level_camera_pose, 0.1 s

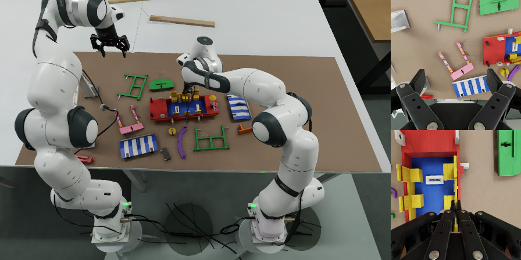R -37 1019 757, -26 97 -3, -10 1 99, 5. L -343 777 764, -1 100 -5, 100 1 -2, 88. Camera 1126, 2 89 46, 100 -2 0
R491755439474597497490501599005 L414694441499600495600501498088

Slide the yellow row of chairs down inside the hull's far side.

R491756439474596496490501599000
